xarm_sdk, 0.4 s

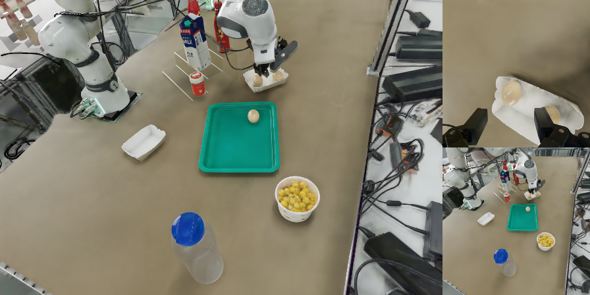R 612 315 93, 2 50 -87, -46 -77 -45, 64. Camera 880 -597 728, -35 55 -76, 90 41 -12
arm.set_servo_cartesian([612.3, 315.4, 93.2, -152.6, 12.3, -24.5])
arm.set_gripper_position(840)

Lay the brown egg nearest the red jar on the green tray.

arm.set_servo_cartesian([614.5, 320.8, 88.1, -152.1, 12.5, -24.3])
arm.set_gripper_position(850)
